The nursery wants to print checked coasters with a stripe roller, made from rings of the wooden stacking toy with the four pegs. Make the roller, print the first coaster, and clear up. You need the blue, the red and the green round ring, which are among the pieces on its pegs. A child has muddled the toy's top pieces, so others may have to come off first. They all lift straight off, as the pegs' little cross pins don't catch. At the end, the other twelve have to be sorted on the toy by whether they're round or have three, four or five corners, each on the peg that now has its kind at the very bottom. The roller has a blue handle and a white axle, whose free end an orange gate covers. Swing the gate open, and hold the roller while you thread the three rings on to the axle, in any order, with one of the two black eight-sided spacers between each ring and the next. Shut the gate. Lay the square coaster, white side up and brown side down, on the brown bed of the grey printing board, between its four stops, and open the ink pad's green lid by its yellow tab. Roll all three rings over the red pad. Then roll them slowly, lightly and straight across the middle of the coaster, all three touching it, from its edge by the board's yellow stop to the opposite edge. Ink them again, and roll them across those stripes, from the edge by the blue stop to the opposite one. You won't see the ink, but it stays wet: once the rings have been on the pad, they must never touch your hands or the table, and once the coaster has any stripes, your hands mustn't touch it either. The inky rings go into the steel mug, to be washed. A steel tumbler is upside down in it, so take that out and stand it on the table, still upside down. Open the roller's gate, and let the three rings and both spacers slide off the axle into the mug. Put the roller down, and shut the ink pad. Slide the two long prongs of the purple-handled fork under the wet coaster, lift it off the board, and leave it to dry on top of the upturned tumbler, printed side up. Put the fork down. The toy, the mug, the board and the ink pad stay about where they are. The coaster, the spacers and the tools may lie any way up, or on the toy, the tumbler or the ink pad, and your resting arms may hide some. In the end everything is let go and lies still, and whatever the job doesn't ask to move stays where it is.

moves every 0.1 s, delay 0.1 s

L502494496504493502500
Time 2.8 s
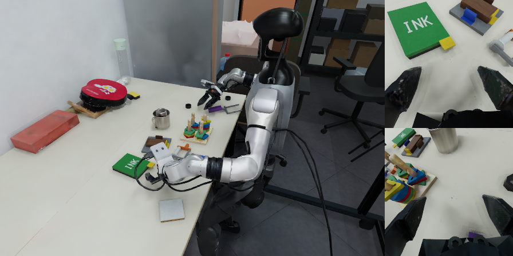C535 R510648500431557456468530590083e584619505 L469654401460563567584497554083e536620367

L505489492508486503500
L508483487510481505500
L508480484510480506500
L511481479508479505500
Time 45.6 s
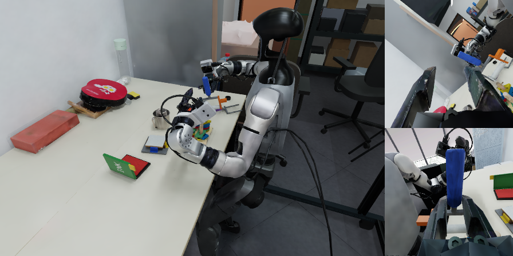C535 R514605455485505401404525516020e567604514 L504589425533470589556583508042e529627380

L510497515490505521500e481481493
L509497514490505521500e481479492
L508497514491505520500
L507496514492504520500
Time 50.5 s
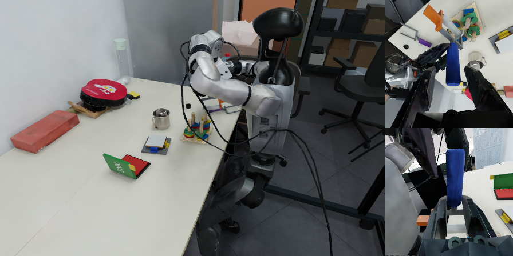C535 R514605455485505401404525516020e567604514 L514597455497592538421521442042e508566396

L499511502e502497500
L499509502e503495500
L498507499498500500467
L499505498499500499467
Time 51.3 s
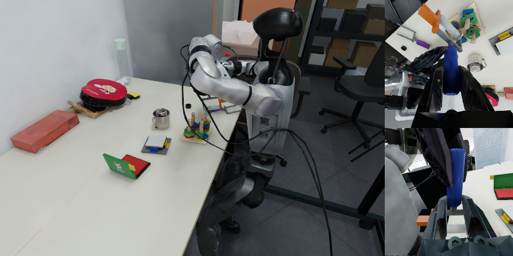C535 R514605455485505401404525515020e567604514 L514600456497593537421521442020e509565396

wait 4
R500500500500500500521
R500500500500500500521
R501500500500500500516
hold
hold
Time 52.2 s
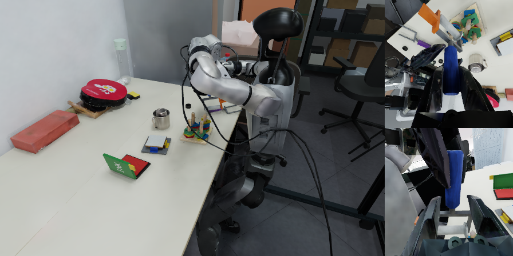C535 R514605455485505401404525516039e567604514 L514600456498593537421522442020e509565396

hold
hold
R502499512
R504498525
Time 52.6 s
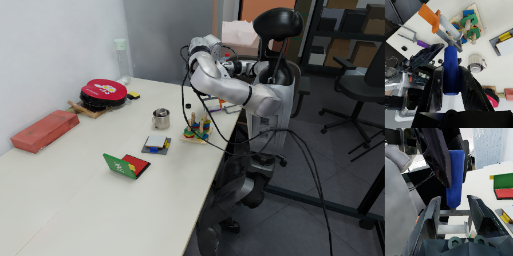C535 R515605455486505401404525515039e568603514 L514601456498593537421521442020e509566396

R504497533
R504496535
R502497523 L491503494503495495490
R500498511 L483505487506490489490
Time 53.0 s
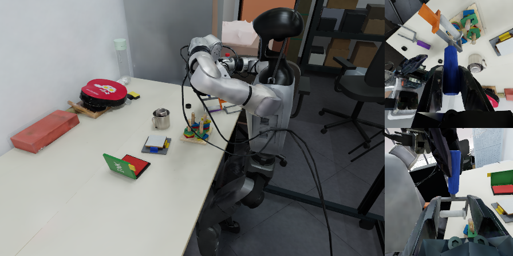C535 R517604466485505401404525516039e571601515 L513601455499593537423523441020e509567394

R499500503 L478506484508488486490
L478505486509488487490
R499490508497507504466 L478504488509488487490
R501479515494513508466 L478504489509487487490
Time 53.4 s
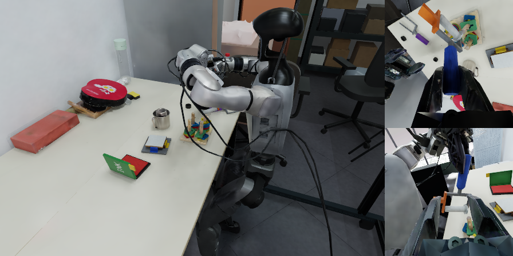C535 R516604468483504402405524518025e573600515 L505604449510588546441543432020e508572387

R500470517491517511480 L479503491509487487490
R498467516490517512500 L480503492509488487490
R496469515488517511500 L481502494510488486490
R494471514488517510505 L481502496510487486490
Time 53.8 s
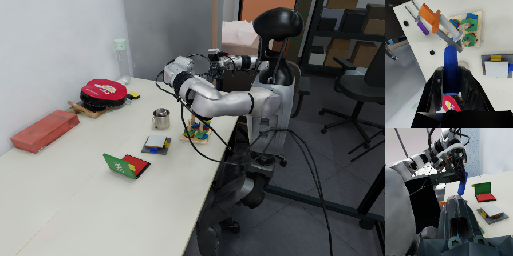C535 R516595474462490408408518536001e582599515 L498607446516581557461558428020e509577383

R492474513487518509505 L482502497510487486490
R492476513487518507500 L482503498510487486490
R491479512485517505500 L483503500510487485490
R490481511485517504500 L483502501510487485490
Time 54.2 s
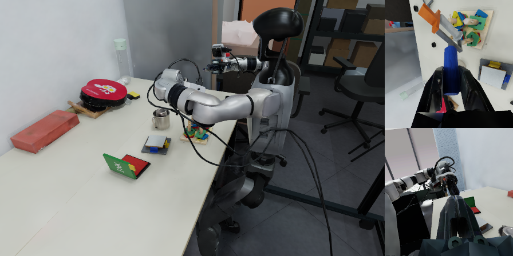C535 R514588479444473422417519553001e587601513 L491609445519571568486570430020e508581381

R489485510484517502500 L484502504510487485490
R489487509484516501500e505521492 L484502505510487486490
R488490508483515499500e503523491 L484501507510486486490
R488492507483515498500 L484501508510486485490
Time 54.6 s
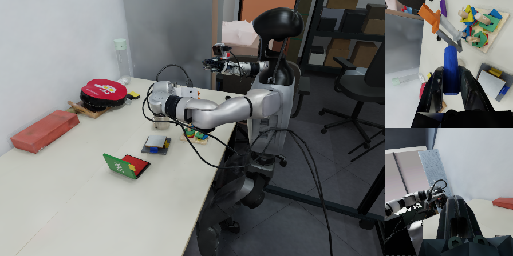C535 R510584483431459440428528563001e589605512 L486611446519562576508576436020e508585382

R488496505484514496500 L485501510510486485490
R488497504483514495500 L485501512510486485490
R487501502482512493500 L486501513510486486490
R487502500482511493500 L486501514510486486490
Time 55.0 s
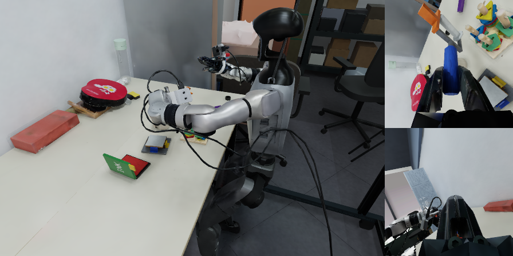C535 R505582486420452463442545568001e589613508 L481614449516550585533578447020e507589383

R487504499482511492500 L487501516510486485490
R488505498483510491500 L488501518510486485490
R488507496483509491500 L488502519510486485490
R488508495483509490500e481523482 L489501521510486486490
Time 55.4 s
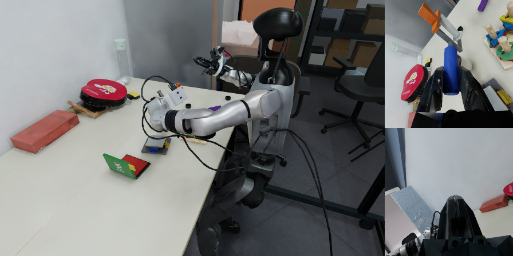C535 R500583487412454487457566562001e584620504 L475616454507539592556575464020e506592384

R488510494482508489500 L494499515507491491490
R489510493483507489500 L498496507504496496490
R489512491483505488500 L500495503
R490513491483505488500 L501495502
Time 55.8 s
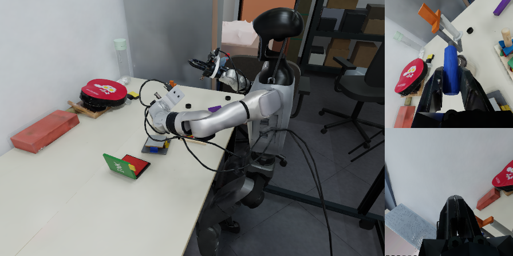C535 R495586487406465506472584547001e576627498 L473617458501533594567570474020e506594385

R490514490483504487500 L501495502
R491514489483503487500 L501495502
R492515488483502487500 L500495501
R492517487483502486500 L500496501
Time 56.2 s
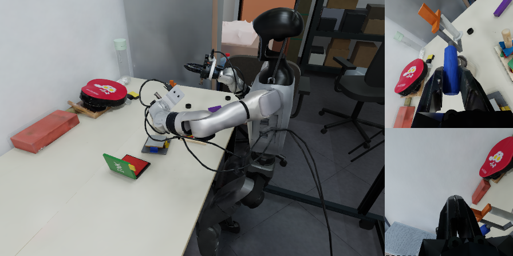C535 R492590485403483518489596527001e567630491 L473617458502533594567570475020e506594385

R492518487484501487500 L501496501
R493517487487500488500 L501497501
R495514488490499490500 L500497501
R496511489492498493500 L499498500
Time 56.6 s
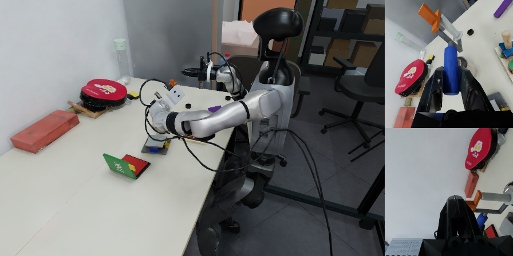C535 R489597482402504522506600506001e560632484 L473617459502532595567570475020e506594385

R497509490493498494500
R498508489494498495500
R498507489494498495500
R498507489494498495500
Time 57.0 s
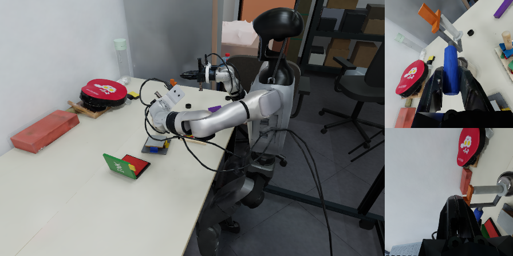C535 R488599481403512521512599498001e558632481 L473616459502532595566570475020e506594385

R498505489496498496500
R499503491498498498500
R499501493
R500499493
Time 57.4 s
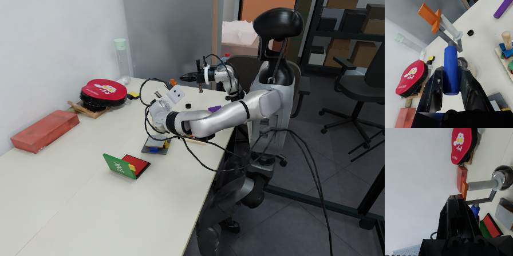C535 R487601480404518520516598492001e557632480 L473616459502532595566570475020e506594385

R500499493
R500499493
R500499493
R500499493
R500498496
R500498498
